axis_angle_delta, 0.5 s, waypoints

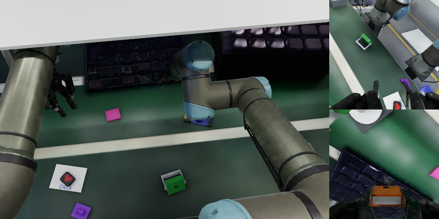R 597 -59 210, 42 22 -88, -58 81 -7, 49. L 450 253 295, -61 -36 -71, -74 57 35, 39. Camera 72 2 1024, 43 -5 -90, -11 -99 0

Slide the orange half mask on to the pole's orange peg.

right position: 2.0 -14.0 -1.5; rotation: 0.05 0.25 -0.97 38.8; gripper: 3.9
left position: 0.0 0.0 0.0
